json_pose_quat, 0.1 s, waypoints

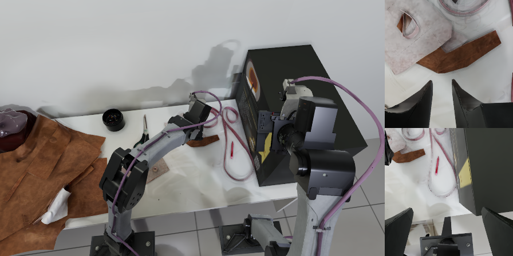R 198 -251 395, 75 -6 -66, -8 -100 0, 87. L 388 -49 104, 58 -14 -80, -23 -97 0, 24. Camera -90 -13 948, 51 -3 -86, -7 -100 -1
{"right": {"position": [0.198, -0.251, 0.395], "rotation": [0.016, 0.910, -0.035, 0.414], "gripper": 0.087}, "left": {"position": [0.388, -0.049, 0.104], "rotation": [0.035, 0.943, -0.112, 0.311], "gripper": 0.024}}

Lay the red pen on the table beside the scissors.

{"right": {"position": [0.198, -0.251, 0.396], "rotation": [0.015, 0.908, -0.034, 0.418]}, "left": {"position": [0.372, -0.123, 0.094], "rotation": [0.028, 0.943, -0.095, 0.319], "gripper": 0.023}}
